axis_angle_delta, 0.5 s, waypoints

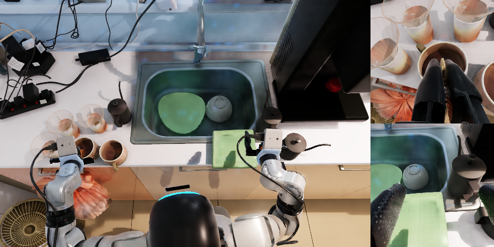R 273 -267 168, 89 -17 -43, -19 -98 -1, 78. L 327 342 133, 76 22 -61, 14 -97 -18, 2. Camera 11 -5 862, 44 -4 -90, -14 -99 -3

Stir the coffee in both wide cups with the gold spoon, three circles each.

right position: 0.0 0.0 0.0; rotation: -0.54 0.46 0.70 0.1
left position: 1.9 -1.0 0.1; rotation: -0.65 0.40 -0.65 0.5; gripper: 0.0
